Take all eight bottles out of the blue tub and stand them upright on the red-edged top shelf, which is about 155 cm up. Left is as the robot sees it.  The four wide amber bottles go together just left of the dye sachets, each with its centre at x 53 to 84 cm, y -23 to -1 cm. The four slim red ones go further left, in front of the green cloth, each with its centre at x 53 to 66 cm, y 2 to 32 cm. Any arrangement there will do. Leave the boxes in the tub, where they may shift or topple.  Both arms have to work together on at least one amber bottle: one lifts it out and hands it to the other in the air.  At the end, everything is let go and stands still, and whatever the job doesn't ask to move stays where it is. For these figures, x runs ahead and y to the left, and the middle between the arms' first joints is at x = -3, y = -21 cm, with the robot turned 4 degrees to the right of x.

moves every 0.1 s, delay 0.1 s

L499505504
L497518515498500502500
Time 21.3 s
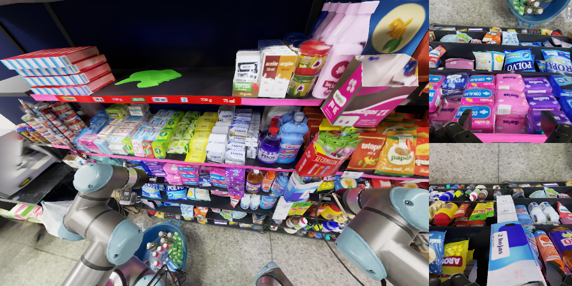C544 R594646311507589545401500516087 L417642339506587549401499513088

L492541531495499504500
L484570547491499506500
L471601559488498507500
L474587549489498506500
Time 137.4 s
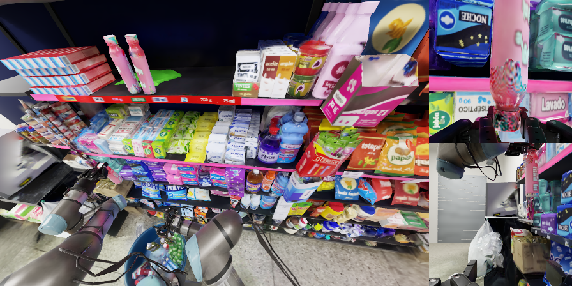C544 R393719320404501529529499596087 L334637369498509600400500498033

L503373507500501500490
L504397503
L510389495
L517383486
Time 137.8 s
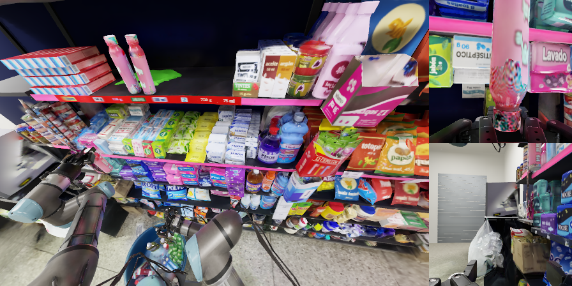C544 R393719320404501529529499596087 L334611371498509600400500498033

L525372476
L522397478
L528394470500501500490
L533393462
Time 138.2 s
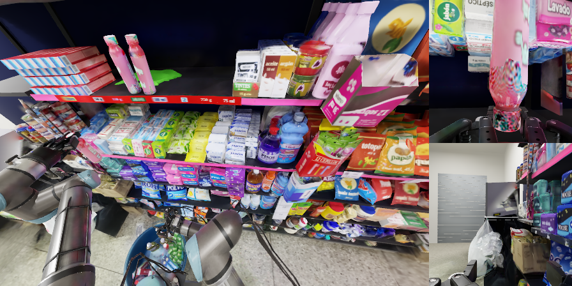C544 R393719320404501529529499596087 L339583366499509600400500499033

L540388452
L534412460
L538413453
L541417449
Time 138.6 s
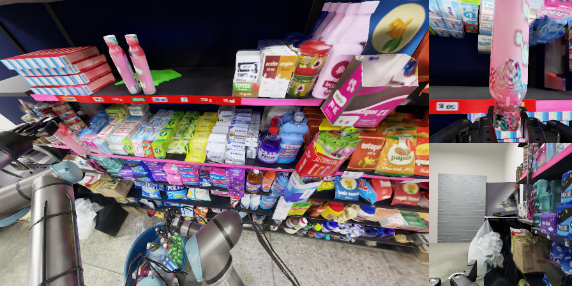C544 R393719320404501529529499596087 L347559356499509600400500499033

L545416442500501500490
L548419438
L548427437
L545437441
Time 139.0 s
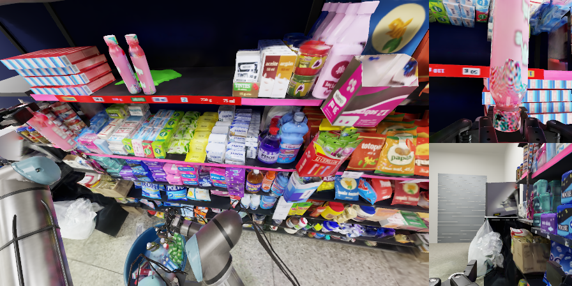C544 R393719320404501529529499596087 L358539342500509600400500500033

L540448448
L533460457
L524472469
L515483480
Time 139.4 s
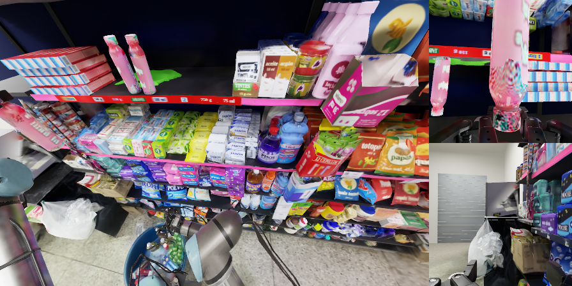C544 R393719320404501529529499596087 L367527330500509600400500500033

L508490489
L504495494
L502498497
L501499499
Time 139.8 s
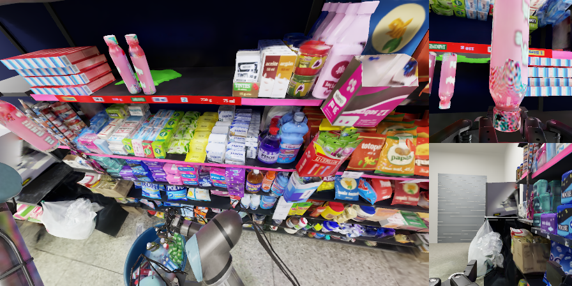C544 R393719320404501529529499596087 L369525328500509600400500500033

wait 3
L500497507500501500490
L500488527500502500490
L503477556500504501490
L511467590500506501490
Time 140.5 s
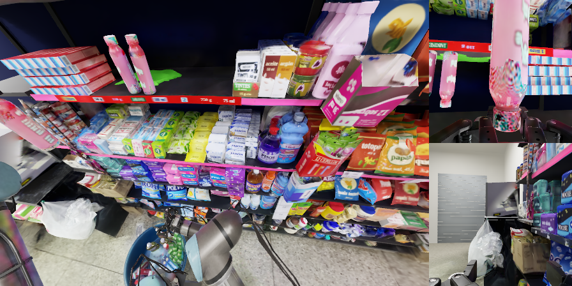C544 R393719320404501529529499596087 L369523331501508600400500501033

L526460620500507502490
L525468602500506501490
L542469615500507502490
L559472620500507502490
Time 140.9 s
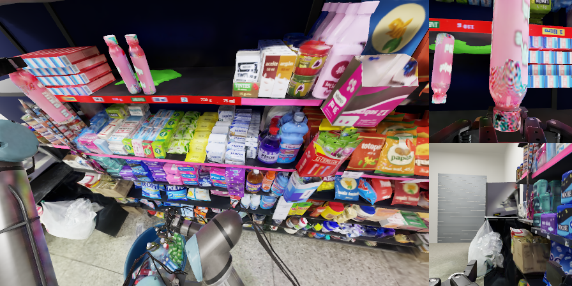C544 R393719320404501529529499596087 L373515353506508599400498506033

L551479596500506501490
L563482597500506501490
L566487586500505501490
L559491571500505501490
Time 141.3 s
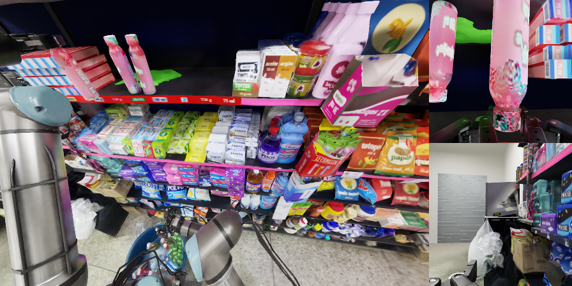C544 R393719320404501529529499596087 L387509380512508599401497512033

L544494550500503501490
L528497531
L515499517
L508500509
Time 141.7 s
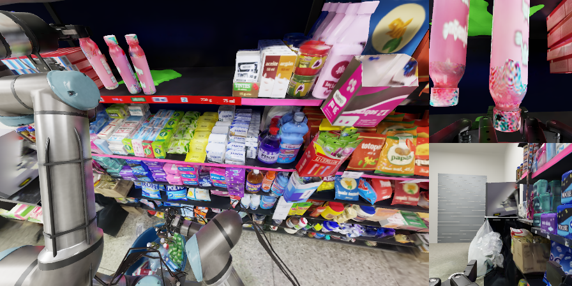C544 R393719320404501529529499596087 L397507391514508599401497514033

L504501505
L502501502
hold
hold
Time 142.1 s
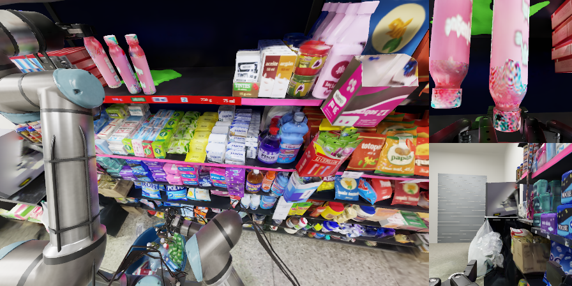C544 R393719320404501529529499596087 L399507393514509599401496515033

hold
L498501499
L498500499
L498499498
L499499499
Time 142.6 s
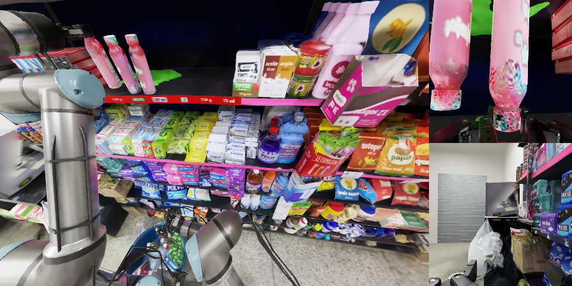C544 R393719320404501529529499596087 L398507393514509599401496514033

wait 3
L501506500
L501512500
L501518500
L500521500
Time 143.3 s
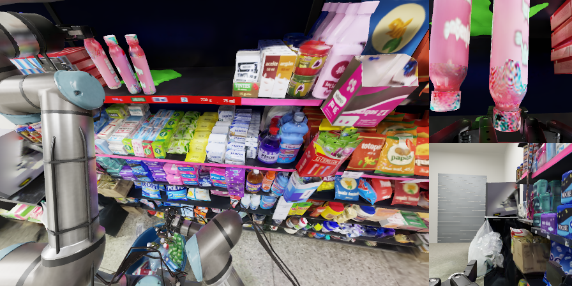C544 R393719320404501529529499596087 L398509393514509599401496514033

L500519500
L500515500
L500511500
L500508500
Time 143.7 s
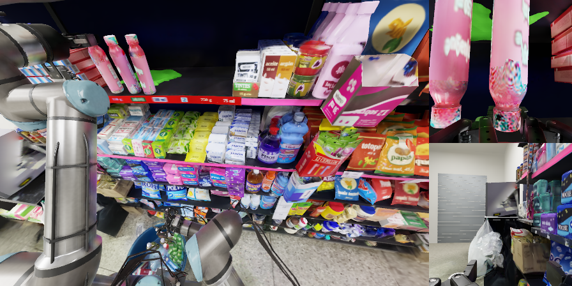C544 R393719320404501529529499596087 L398513393514509599401496514033

L500505501
L500503501
L500502500500500500523
L500501499500500500523
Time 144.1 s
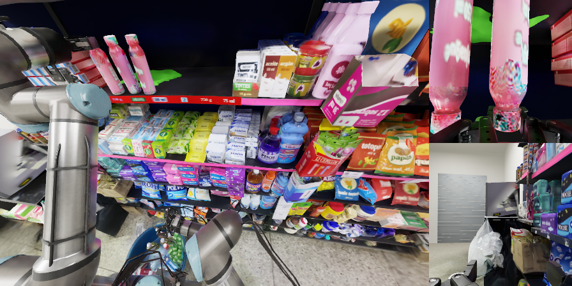C544 R393719320404501529529499596087 L398514393514508599401496514033

L500501499500500500523
L500501500500500500523
L500500494500500500522
L499499489500500500507
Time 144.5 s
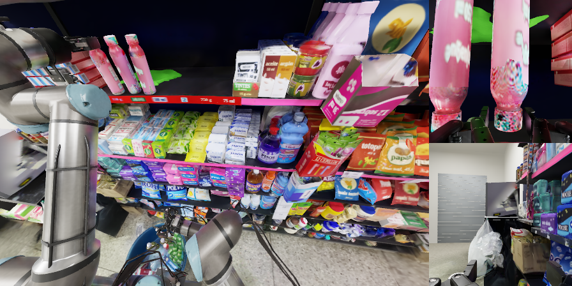C544 R393719320404501529529499596087 L398514392514508599401496514056

L498499483
L497499480
L497499478
L497499479
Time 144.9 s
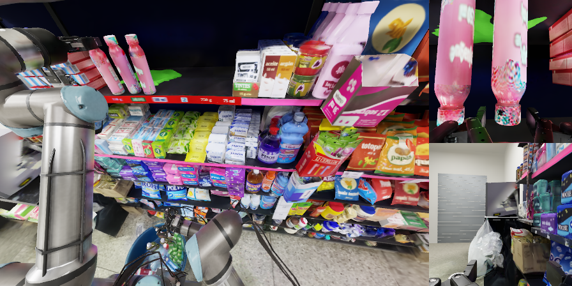C544 R393719320404501529529499596087 L398513388514508599401496514056

L497499480
L497500482
L497500484
L498500485
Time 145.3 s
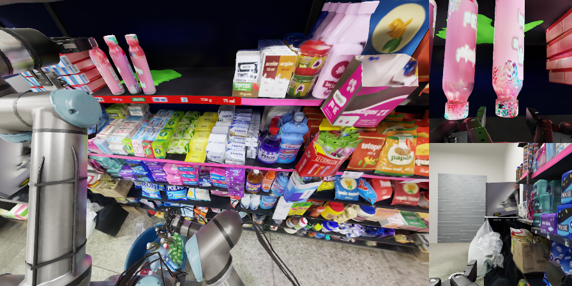C544 R393719320404501529529499596087 L397513383514508599401496514056

L498496486
L498492485
L498488485
L498485483
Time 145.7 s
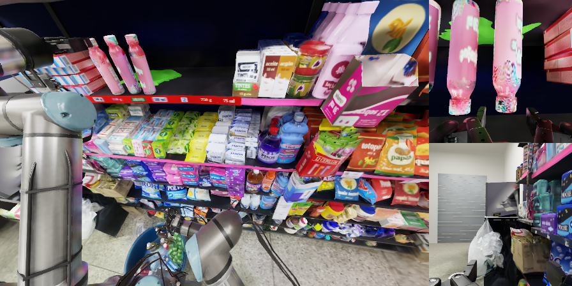C544 R393719320404501529529499596087 L396512380514508599401496514056

L498484484
L498488488
L499492492
L499496496
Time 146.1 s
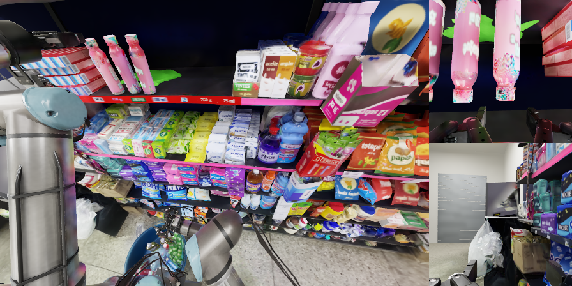C544 R393719320404501529529499596087 L396509376514508599401496514056

L499498498
hold
hold
hold
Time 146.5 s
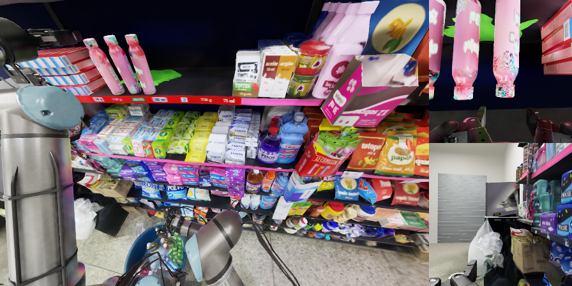C544 R393719320404501529529499596087 L396508376514508599401496514056

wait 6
L497506501499500501500
L489521504496499504500
L474546507491498508500
L457576508484497513500
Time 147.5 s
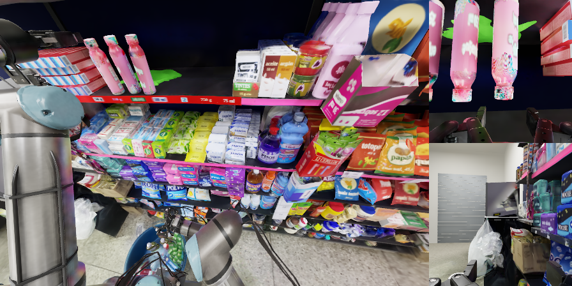C544 R393719320404501529529499596087 L394511377514510599401495514056

L438607505478496517500
L447592503481497514500
L435615495477497516500
L425637482472499516500
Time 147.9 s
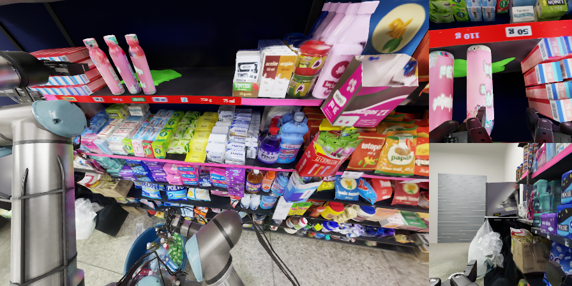C544 R393719320404501529529499596087 L383530378509525596402485513056

L438614482477499512500
L429638466473501512500
L448604470480501508500
L440629453476502507500
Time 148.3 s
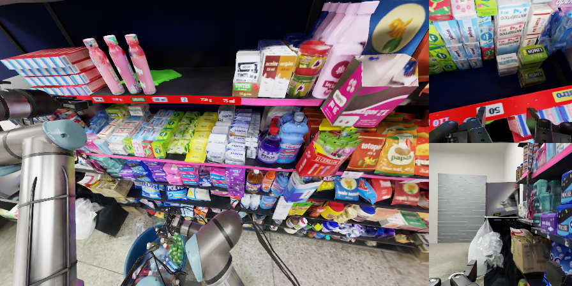C544 R393719320404501529529499596087 L365564373503548588404476517056

L456599461482502504500
L449626441478503503500
L463597452483503501500
L460622432479504499500
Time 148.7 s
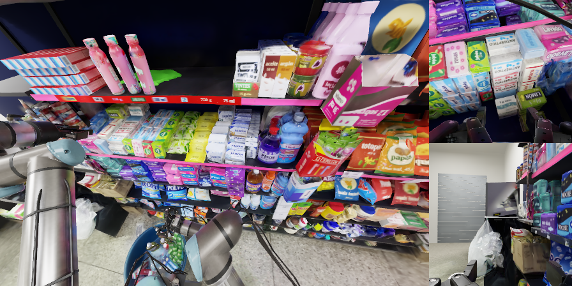C544 R393719320404501529529499596087 L352591363503562578406476523056

L471593446484504499500
L472615426482505496500
L481587442487504497500
L484605425486505494500
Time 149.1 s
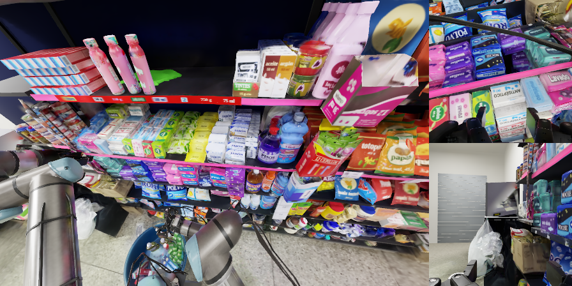C544 R393719320404501529529499596087 L345617348506573568406481529056

L490614414486505492500
L494592429489504493500
L501594424490504491500
L507587427491504490500
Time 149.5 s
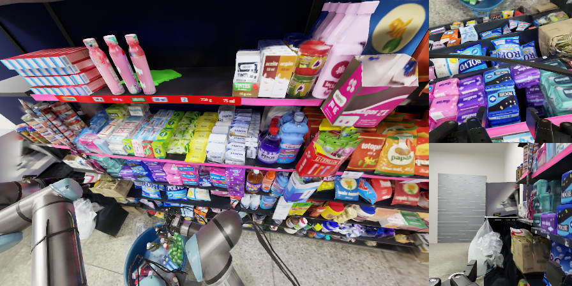C544 R393719320404501529529499596087 L342641330513579559407489534056

L511579432493503490500
L511563445495503492500
L509542463497502495500
L506525478498501497500
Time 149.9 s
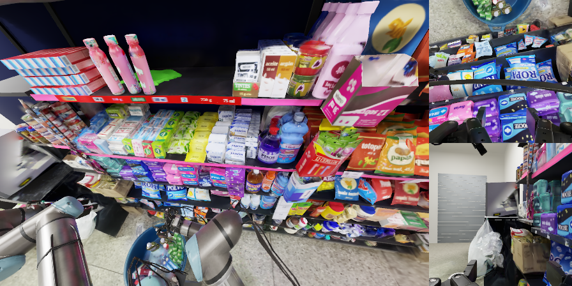C544 R393719320404501529529499596087 L344658315520581554407498537056

L504513488
L502506494
L502503497
L501501498
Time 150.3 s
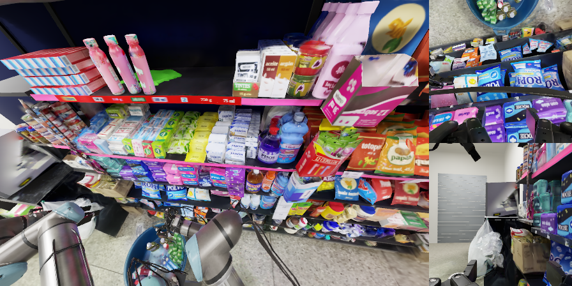C544 R393719320404501529529499596087 L345661312521582554407500538056

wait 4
L498501502
L494506506499498499500
L487513513498496498500
L479523521496494496500
L470535530494491495500
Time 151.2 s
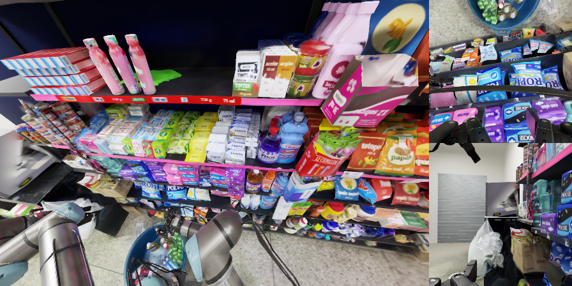C544 R393719320404501529529499596087 L343663313522582553407502536056

L462547539492489493500
L456560548490486492500
L451574555488484491500
L449589561486481491500
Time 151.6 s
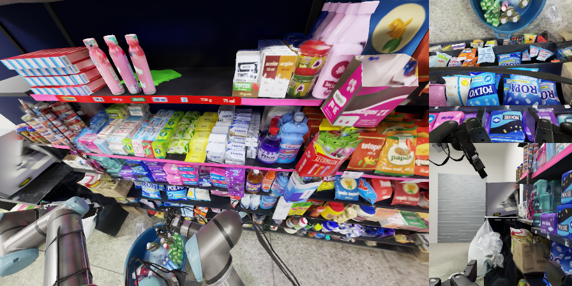C544 R393719320404501529529499596087 L334675323522584549404510526056

L449604565485479490500
L461584551488483493500
L463596552488482493500
L466609553487480493500
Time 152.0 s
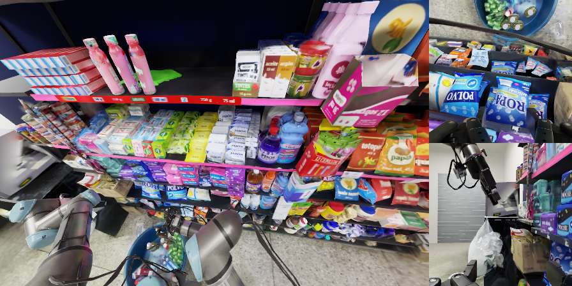C544 R393719320404501529529499596087 L323698337521588543402519509056

L474589542489484494500
L475608545487481494500
L479626545486479494500
L484604535489482495500
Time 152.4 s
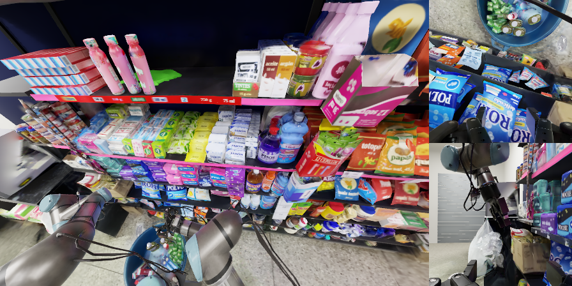C544 R393719320404501529529499596087 L316722348520591536403524492056

L488624535487479495500
L494640532486477496500
L497615525489481497500
L503633521488479497500
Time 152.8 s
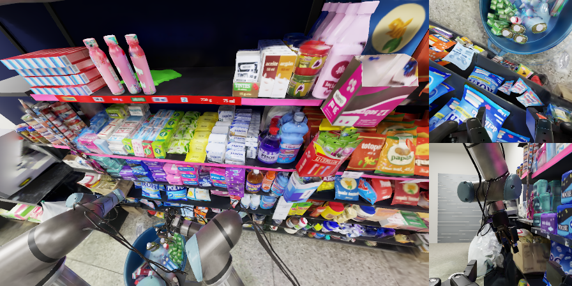C544 R393719320404501529529499596087 L313753356518594529408526472056

L510648514487476497500
L509620510490481498500
L516636503488478499500
L513600500491484499500
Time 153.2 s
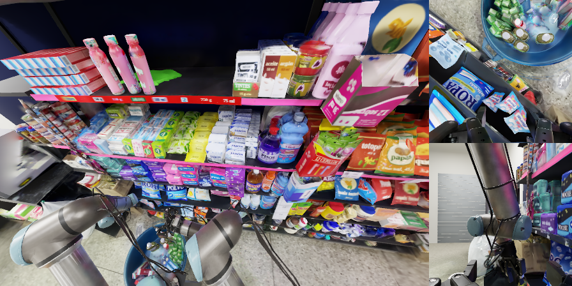C544 R393719320404501529529499596087 L315784359516596523415525454056

L520618493490481500500
L528633483489478500500
L524609484491482500500
L531622474490479501500
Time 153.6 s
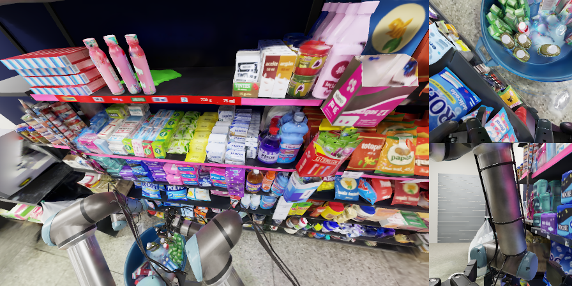C544 R393719320404501529529499596087 L320812357513598517424521439056

L536627464490478502500
L530602469492482502500
L535608460492480502500
L539609451492480503500
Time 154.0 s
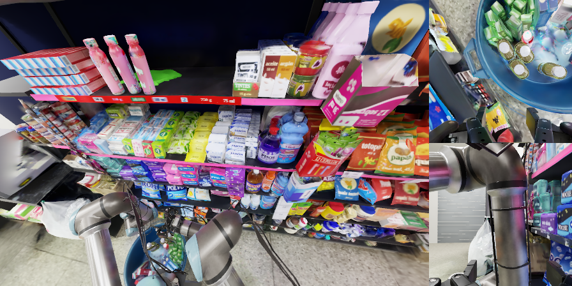C544 R393719320404501529529499596087 L327840350509599511435515426056

L543613441492478503500
L535588451493483503500
L535584446494483503500
L535578444494484504500
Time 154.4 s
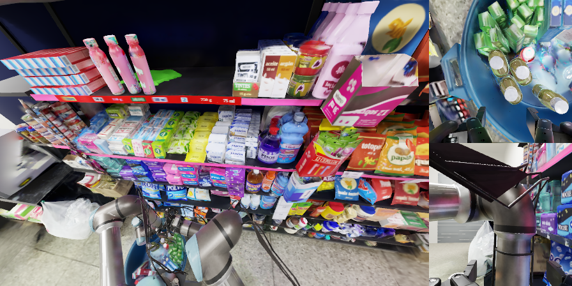C544 R393719320404501529529499596087 L337864337506600506448508415056

L535575440494484504500
L534569440495484504500
L530559444496486504500
L524547453497488503500
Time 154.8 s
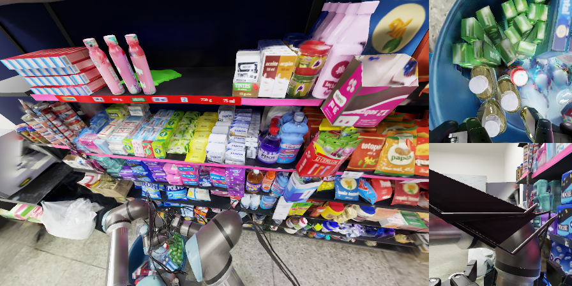C544 R393719320404501529529499596087 L345881323502600502459503409056

L518533465498492502500
L511521477498495502500
L507512487499497501500
L503507494
